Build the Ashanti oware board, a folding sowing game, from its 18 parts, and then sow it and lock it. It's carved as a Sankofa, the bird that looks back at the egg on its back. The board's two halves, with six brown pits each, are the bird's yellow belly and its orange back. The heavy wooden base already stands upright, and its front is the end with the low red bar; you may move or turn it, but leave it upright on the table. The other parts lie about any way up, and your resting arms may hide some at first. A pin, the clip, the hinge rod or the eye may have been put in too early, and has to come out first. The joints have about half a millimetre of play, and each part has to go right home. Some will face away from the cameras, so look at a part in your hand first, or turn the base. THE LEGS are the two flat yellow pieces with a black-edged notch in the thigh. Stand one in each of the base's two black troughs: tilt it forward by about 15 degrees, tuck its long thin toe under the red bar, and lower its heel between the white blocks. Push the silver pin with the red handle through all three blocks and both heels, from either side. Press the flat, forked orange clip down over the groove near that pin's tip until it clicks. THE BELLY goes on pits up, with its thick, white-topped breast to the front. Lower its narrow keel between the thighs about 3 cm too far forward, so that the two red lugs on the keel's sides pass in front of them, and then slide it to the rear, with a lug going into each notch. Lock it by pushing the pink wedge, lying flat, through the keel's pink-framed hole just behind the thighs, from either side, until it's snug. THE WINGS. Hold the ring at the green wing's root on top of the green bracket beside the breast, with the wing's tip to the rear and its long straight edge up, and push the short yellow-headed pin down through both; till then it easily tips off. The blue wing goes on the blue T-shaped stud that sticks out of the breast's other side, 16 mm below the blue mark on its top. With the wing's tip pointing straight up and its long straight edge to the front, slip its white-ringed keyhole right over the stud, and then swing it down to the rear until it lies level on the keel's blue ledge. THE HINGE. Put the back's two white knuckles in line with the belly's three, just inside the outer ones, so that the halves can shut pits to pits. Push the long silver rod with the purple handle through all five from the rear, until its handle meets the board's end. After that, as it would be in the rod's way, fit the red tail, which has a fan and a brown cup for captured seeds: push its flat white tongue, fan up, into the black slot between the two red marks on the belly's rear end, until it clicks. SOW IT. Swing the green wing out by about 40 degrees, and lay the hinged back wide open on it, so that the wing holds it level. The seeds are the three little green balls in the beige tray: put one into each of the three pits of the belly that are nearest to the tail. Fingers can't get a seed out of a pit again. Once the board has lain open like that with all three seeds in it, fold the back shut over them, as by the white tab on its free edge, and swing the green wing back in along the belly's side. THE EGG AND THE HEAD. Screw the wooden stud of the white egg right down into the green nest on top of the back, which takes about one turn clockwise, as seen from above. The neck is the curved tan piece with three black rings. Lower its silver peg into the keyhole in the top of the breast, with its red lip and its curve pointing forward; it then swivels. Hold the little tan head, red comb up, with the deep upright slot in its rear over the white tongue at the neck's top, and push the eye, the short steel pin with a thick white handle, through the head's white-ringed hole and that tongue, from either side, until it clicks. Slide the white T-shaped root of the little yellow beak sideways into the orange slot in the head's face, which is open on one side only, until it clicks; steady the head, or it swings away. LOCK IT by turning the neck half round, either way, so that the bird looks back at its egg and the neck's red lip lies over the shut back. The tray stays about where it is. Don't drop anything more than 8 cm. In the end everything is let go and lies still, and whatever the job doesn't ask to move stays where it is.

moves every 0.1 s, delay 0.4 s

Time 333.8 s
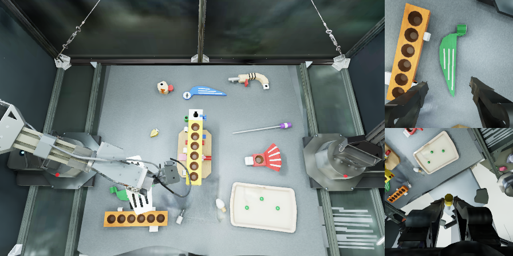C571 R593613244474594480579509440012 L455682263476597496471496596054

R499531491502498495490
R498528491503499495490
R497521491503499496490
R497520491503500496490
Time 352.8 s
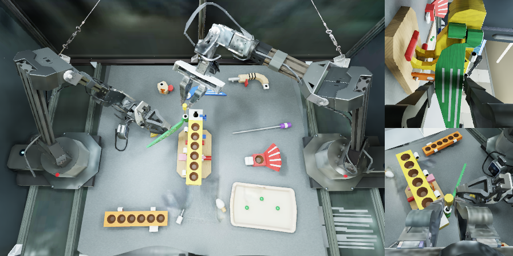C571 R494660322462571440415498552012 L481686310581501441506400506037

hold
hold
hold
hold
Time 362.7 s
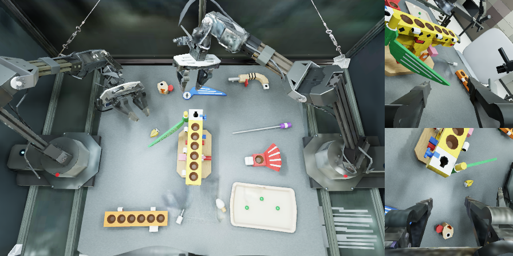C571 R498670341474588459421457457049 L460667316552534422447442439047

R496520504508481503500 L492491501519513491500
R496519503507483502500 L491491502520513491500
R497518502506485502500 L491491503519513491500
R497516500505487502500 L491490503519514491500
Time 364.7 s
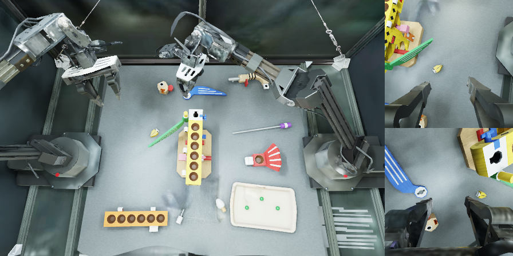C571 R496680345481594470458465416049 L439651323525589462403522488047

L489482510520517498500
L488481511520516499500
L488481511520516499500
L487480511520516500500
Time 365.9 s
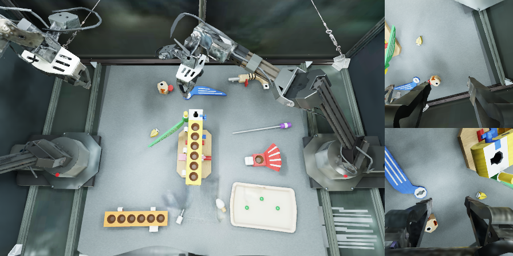C571 R496681345481594470458465416049 L424636329518598508412513545047

L500496506507506501500
L500501506506506501500
L500504506505506501500
L499507505505506502500
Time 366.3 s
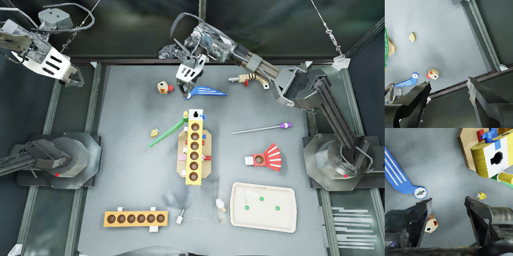C571 R497681345481594470458465416049 L421633330518597517415507552047

L500506505503504502500
L502504505502503501500
L504504505501503501500
L504503505501503501500
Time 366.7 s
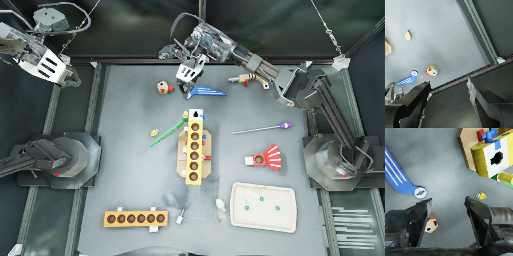C571 R497681345481594470458465416049 L420633330519596522417503555047

L504503504500503501500
L504503504
L503502503
L502502502
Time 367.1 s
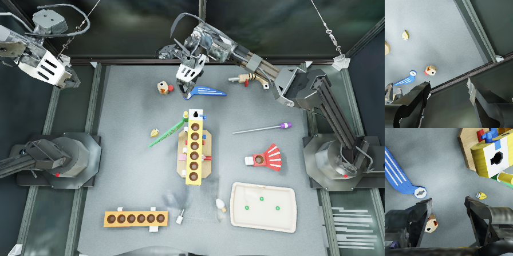C571 R497681345481594470458465416049 L419634330519595523417503556047

hold
hold
hold
hold
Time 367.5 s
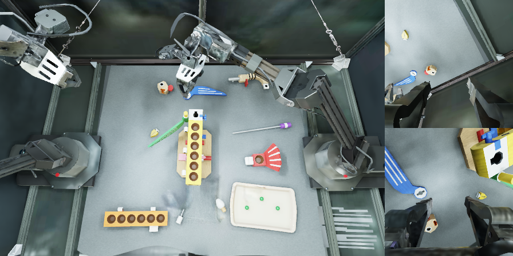C571 R497681345481594470458465416049 L420634331519595523418502557047

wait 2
R499500500500499500500
R499503500501497501500
R499502502502494502500
R499503504504493502500
R500505505505490501500
R499508505506488502500
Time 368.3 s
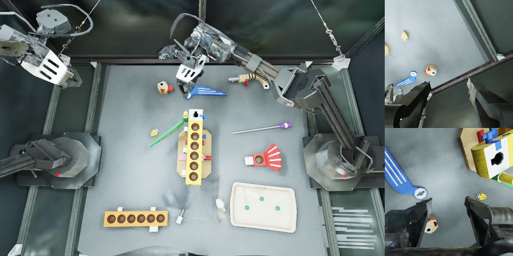C571 R497682345482594470460465415049 L420634331519595523418502558047

R498508506507485502500
R498509506508483503500
R497510505508481502500
R496510503508480502500
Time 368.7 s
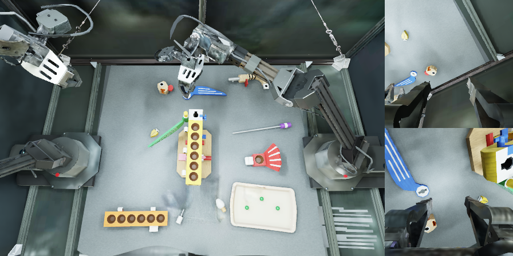C571 R497684347483595472470469410049 L420634331519595523418502558047

R496511503508480502500
R496510504508480502500
R496509504508480502500
R496509505508480501500
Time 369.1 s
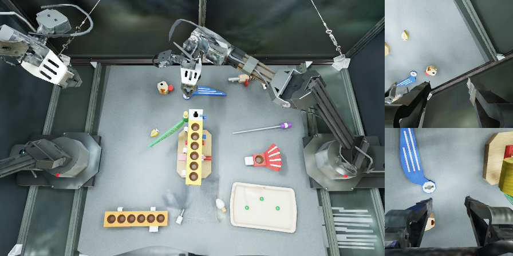C571 R497688350486596478492476403049 L420634331519595523418502558047

R495509505507479501500
R495509504507479501500
R496509503507480501500
R496508504507480501500
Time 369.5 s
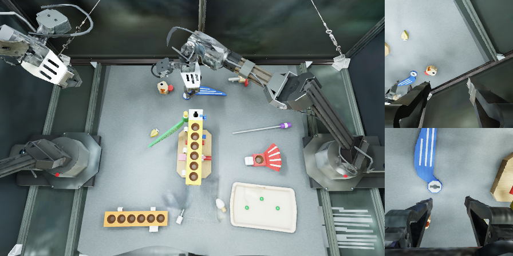C571 R497692353489598483518485403049 L420634331519595523418502558047

R497509503506481500500
R497511502506481499500
R496509502506483499500
R496507502505485499500
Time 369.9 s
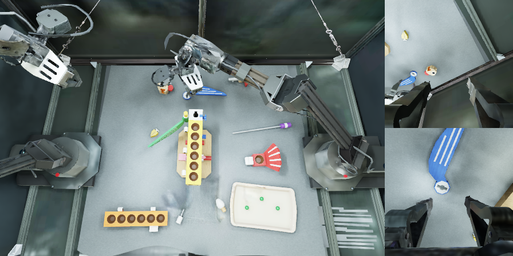C571 R496695355491599489543494410049 L420634331519595523418502558047

R496504501504487500500
R496503500504488500500
R496506501503492500500
R497511498502495499500
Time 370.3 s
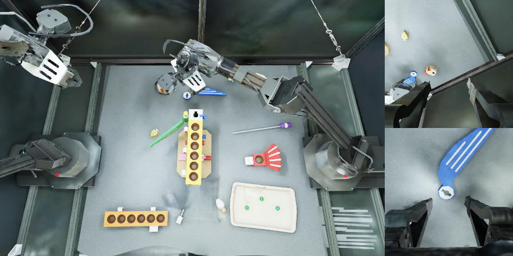C571 R497700357495600493561498421049 L420634331519595523418502558047

R498513497
R498513496501500500500
R498512495
R498507496
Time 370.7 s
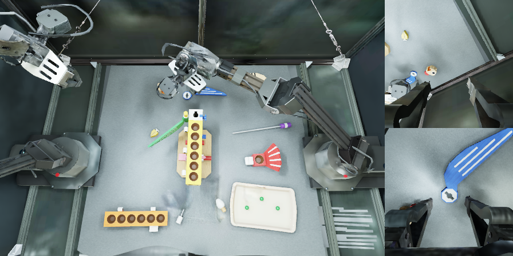C571 R496702358496600496569500428049 L420634331519595523418502558047

R497505496
R498504495
R498506495
R498506495
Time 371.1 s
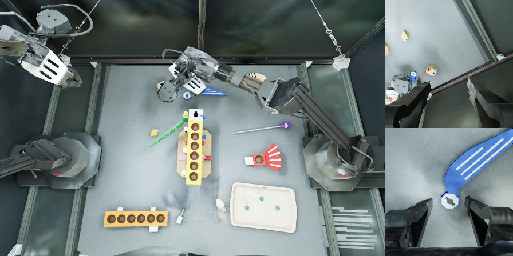C571 R496707358496600497569501428049 L420634331519595523418502558047

R499506496
R499504496
R499503495
R499501495
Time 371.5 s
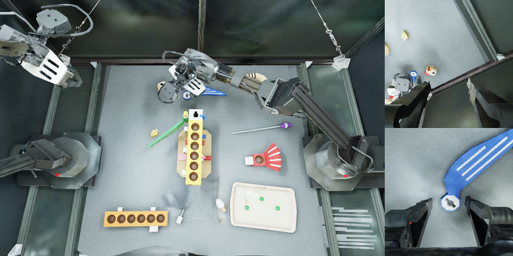C571 R496708358495600497569501428049 L420634331519595523418502558047

R499501495
R499501496
R499500498
hold
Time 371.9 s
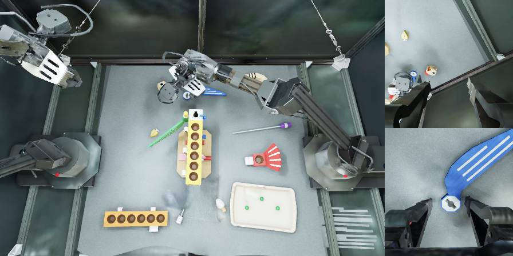C571 R496709358495600497569501428049 L420634331519595523418502558047

hold
hold
R500499501500500500460
R499500500500500500460
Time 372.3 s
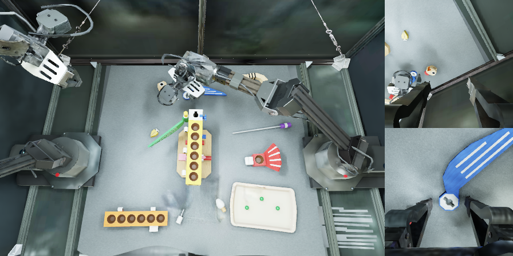C571 R495709357496600497570501428049 L420634331519595523418502558047

R499499500500500500464
R499498500500500501469
R499499501500500501469
R500499500500500500469
